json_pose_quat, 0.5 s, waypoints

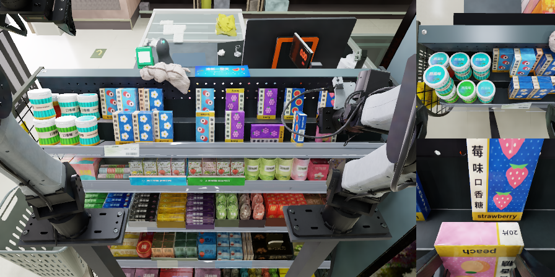R 276 -344 64, 74 -4 -67, -3 -100 3, 50. L 275 323 325, 50 0 -87, -1 -100 -1, 98. Camera -279 4 551, 71 -2 -70, -2 -100 0
{"right": {"position": [0.276, -0.344, 0.064], "rotation": [0.021, 0.913, -0.005, 0.407], "gripper": 0.050}, "left": {"position": [0.275, 0.323, 0.325], "rotation": [0.002, -0.966, 0.006, -0.259], "gripper": 0.098}}

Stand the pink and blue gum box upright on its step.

{"right": {"position": [0.259, -0.339, 0.096], "rotation": [-0.034, 0.936, -0.099, 0.335], "gripper": 0.045}}
